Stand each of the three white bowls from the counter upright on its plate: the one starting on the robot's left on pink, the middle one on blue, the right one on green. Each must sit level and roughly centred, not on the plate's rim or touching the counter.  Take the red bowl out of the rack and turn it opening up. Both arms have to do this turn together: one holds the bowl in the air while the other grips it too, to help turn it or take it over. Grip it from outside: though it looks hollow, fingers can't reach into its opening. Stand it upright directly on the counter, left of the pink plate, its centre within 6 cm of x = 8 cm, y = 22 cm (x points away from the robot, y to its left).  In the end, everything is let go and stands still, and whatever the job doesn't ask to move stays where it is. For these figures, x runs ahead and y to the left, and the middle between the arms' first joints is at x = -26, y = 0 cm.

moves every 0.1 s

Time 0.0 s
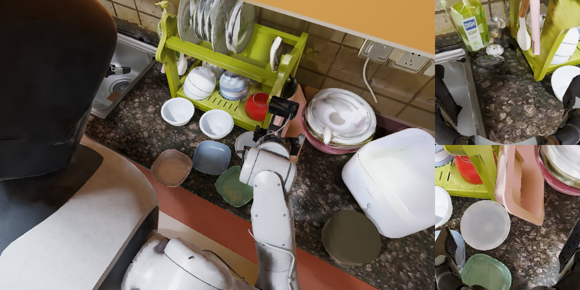C559 R546665353530558576593502462121e534676243 L423660426571526565568499427121e375688320

R499512501499503504483 L508509496495498501490
R497524501498507508483 L517519491490496502489
R495535501496508511466e500500497 L524523486488495503478
R494538502496509512475e502498498 L525524486487495503484
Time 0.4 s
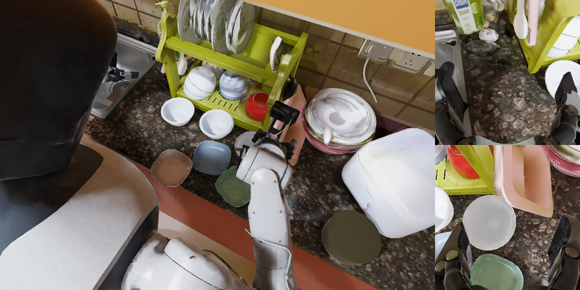C559 R545675354530563572587512453089e532677243 L429668423565538566573491433101e379688318

R498529500496507508485 L520517488491497502491
R496528501496506508474 L520516489491497502484
R496533501496508511476 L522522488488495503485e505500499
R495529501497507509486 L521516489491497502491e499500501
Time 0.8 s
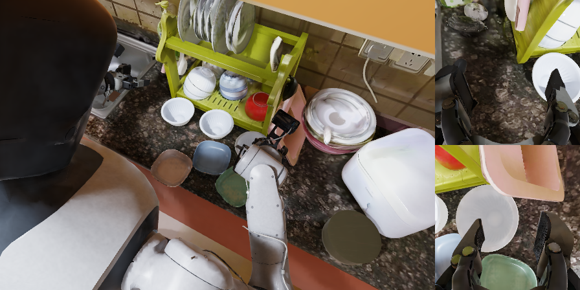C559 R545686354529570565579521443059e530679244 L437676419559550563578484440083e383689316

R496524501498506507482 L520518489491497503483
R496523501498505508484 L521524488487495503485
R496519501498504506490 L521518489490497501491
R498509501499502503500 L519516491492497501484e504500504
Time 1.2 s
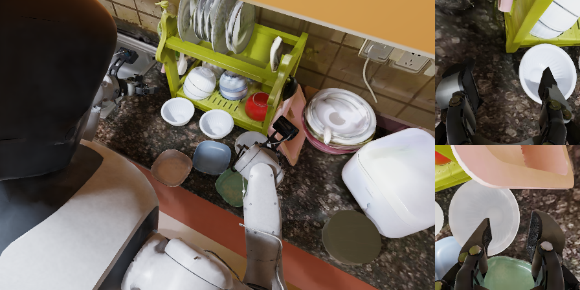C559 R543694354527574562574526437042e527681245 L444684415553561559582478448065e387689316

R499503500 L517518491491496502485e502500506
L516516491492498503490
L513512493493498502500
L511509494494498501489
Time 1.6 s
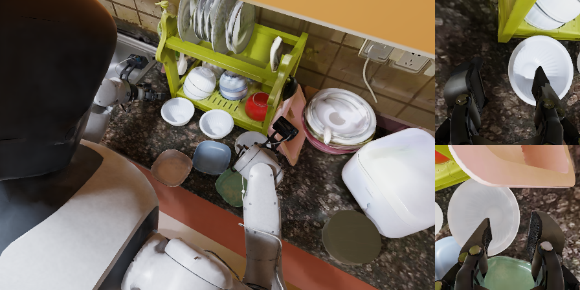C559 R543694354526574561573526437042e527682245 L449690411549569554585476454051e389688318

L509507495496498501490
L507506496497499501494e496500506
L506506497497499500500e493500507
L504505498497499501500
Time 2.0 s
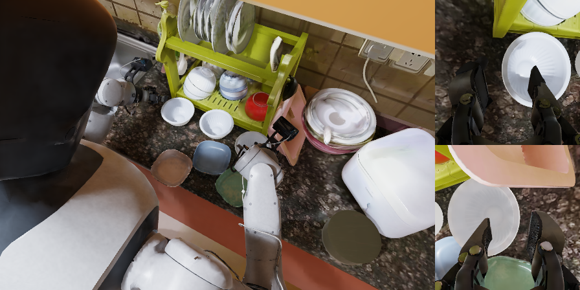C559 R543694354526574561573526437042e527682245 L451692410547572552587474457043e389688320

L505505497
L505504498498500501500
L505505497497499501500
L504502498e497500505
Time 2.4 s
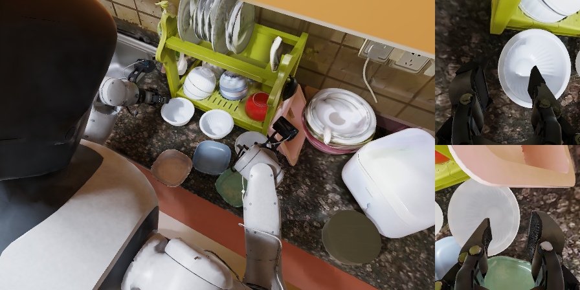C559 R543694354526574561573526437042e527682245 L453694409545574550587474459043e389688320

L502501499e495500504
hold
hold
hold
R501512503 L502513502
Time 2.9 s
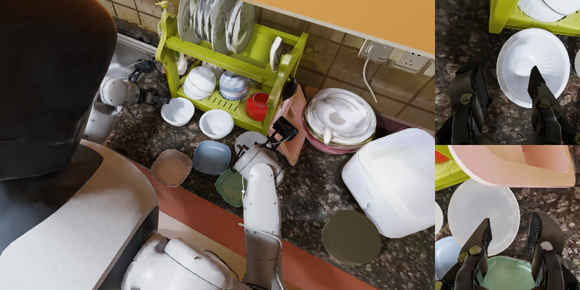C559 R544695355527574562573526437042e526682245 L453694410545574550588474459043e388688321

R502524506 L504526504
R500532506 L504533503
R499531505 L504531502
R498521503 L503520501
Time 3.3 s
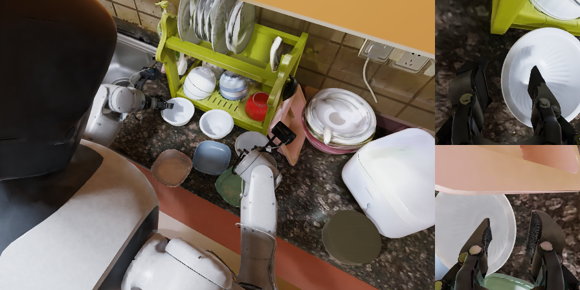C559 R545705357527574562573526437042e522684244 L455705411545574550588474459043e387688319

R498512501e489506502 L502511499e493500499
R499504500499500500494e492504502 L501503499500500499494e493500501
R500502499499500500494 L499502499500500500494
R501500500500500500488 L500501499500500500488
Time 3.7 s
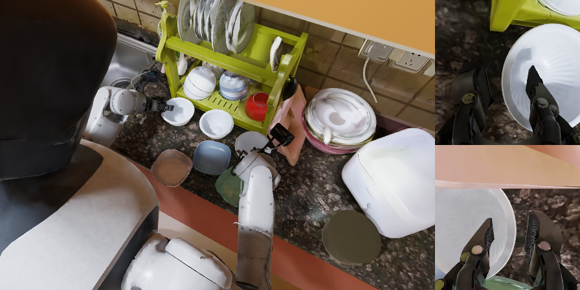C559 R544707357526575561574526437035e520686245 L455707411546574550587474459036e386689319

R501500500500500500488 L500500500500500500488
R500500500500500500488 L500500500500500500488
R500501500500500500488 L500500500500500500488
R500501500500500500488 L500500500500500500488
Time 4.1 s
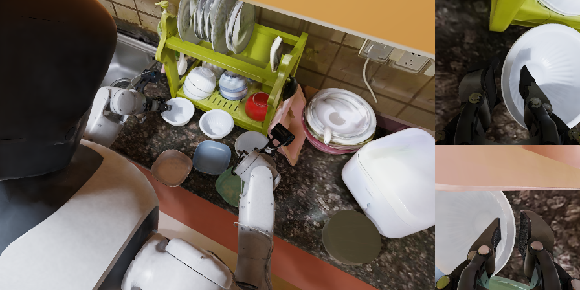C559 R544707357526574561574526437018e520686245 L455707411546574550587474459019e386689319

R500500500500500500489 L500500500500500500489
R500500500500500500492 L500500500500500500491
L500500500500500500494
hold
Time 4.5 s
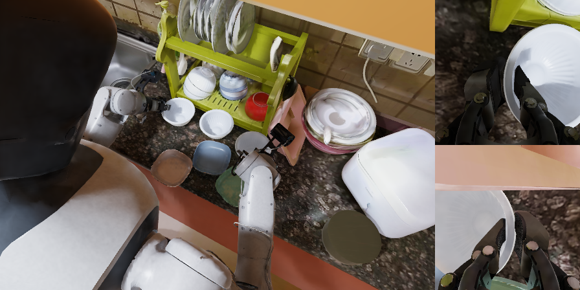C559 R544707357526575561574526437009e520686245 L455707411546574550587474459009e386689319

hold
hold
R498494497500500500495 L500490494500500500495
R496488493500500500495 L499481488500500500495
R494479487500498499495 L502474478501506499495
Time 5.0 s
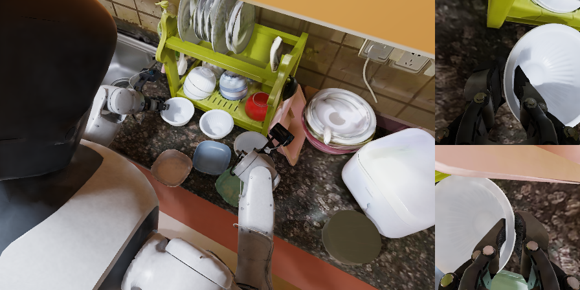C559 R543704355525575561574526438008e520685243 L455702408546574549587474458009e385689318

R492474482500497499504 L504473469501512499504
R492479481501492499500 L505483468501516500500
R492486481501487500500 L506493471501518500500e475498507
R496493481500487500500 L506499472500519501500e471497511
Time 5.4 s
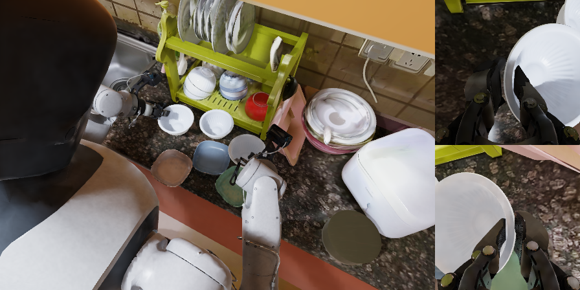C559 R538697348516574565582527449009e523682236 L458697395557573537574473439009e378688319

R497496483499487499500 L505500473501519501500
R497499485499487499500e513484477 L505499473501519501500
R497499485500487499500e514482476 L505500472500519501500e474493516
R498500484500487498500 L506499473500519500500e470491521
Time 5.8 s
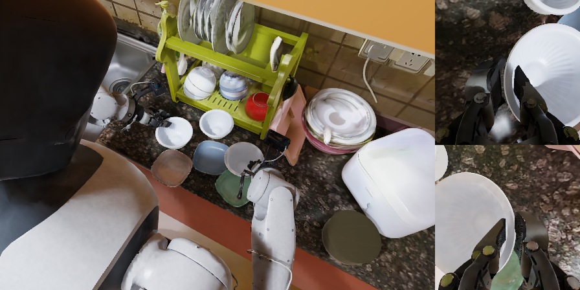C559 R536696343503574567591526467009e526677228 L460696383565573519554473420009e369686323

R497500485499487499500 L505500475501519501500
R496500485499486500500 L506499474501519500500
R498501485500486499500e510483483 L506500473501519500500e481489521
R498505485500488499500e510482482 L505501474500519500500e479486527
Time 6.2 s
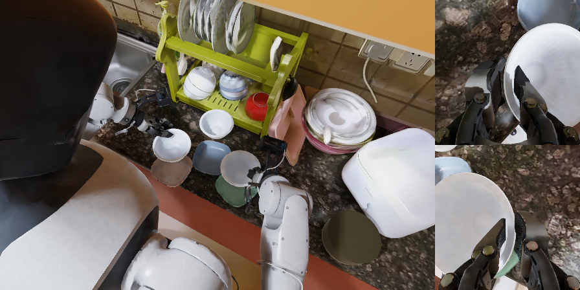C559 R533696337489574567596526487009e528673221 L463696371568573501530473408009e362683330

R498508484499488499500 L504502475501519501500
R498513488499491500500 L505508479501515501500
R501515493499496500500 L504512484500511501500e488489516
R500514495499497500500 L502513488500508500500e484486519
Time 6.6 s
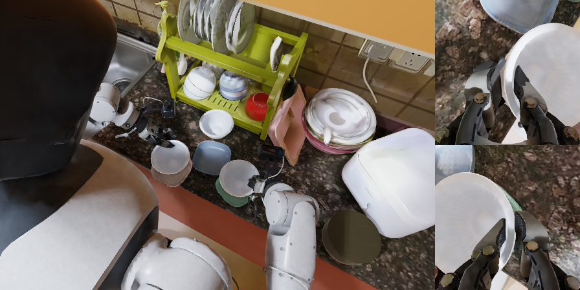C559 R532700333481574564597526498009e529669217 L465699363567573487511473404009e357679337

R500509497 L499509495501505501500
R500508498 L500509497
R499508499 L501508499e492492508
R499507499 L500509499e490491510
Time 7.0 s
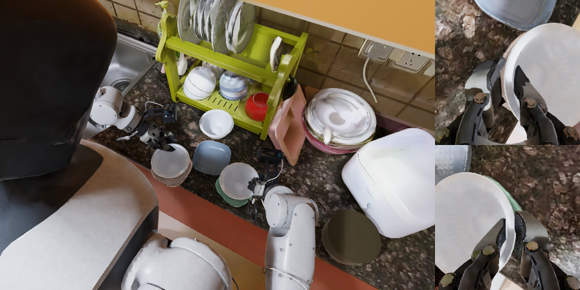C559 R532703333481574564597526499009e528669217 L465702362567573486508474404009e354677340

R499506499 L499508500
R500506499 L500507500
R499506499 L500507500
R499506499 L500507499e495495504
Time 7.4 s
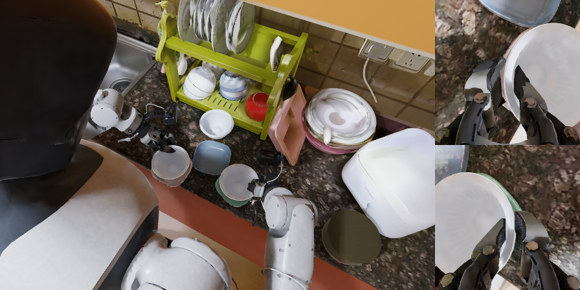C559 R532705333481574564597526499009e528670216 L465705362566573486508474404009e352675341

R499504500 L500505499e495494506
R500502500 L499503500
hold
hold
